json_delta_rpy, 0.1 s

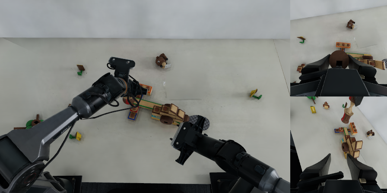R 181 -105 150, 45 47 -76, 85 -47 22, 45. L 344 73 191, 48 -11 -87, -22 -98 0, 47. Camera 2 2 849, 42 1 -91, 1 -100 0

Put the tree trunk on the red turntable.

{"left": {"position": {"x": -2.3, "y": -2.0, "z": -7.6}, "rotation": {"roll": -0.1, "pitch": -0.1, "yaw": -0.3}, "grip": 0.03}}
